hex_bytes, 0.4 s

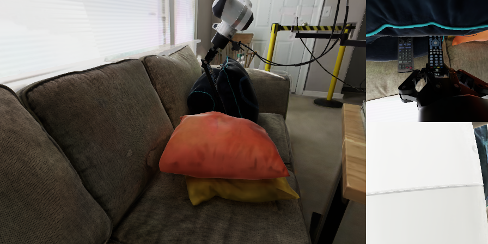R 113 208 1171, -51 86 6, -29 -10 -95, 50. Camera 571, 0 41 91, 100 0 0

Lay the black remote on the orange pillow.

74A9AF7888338007B6E59
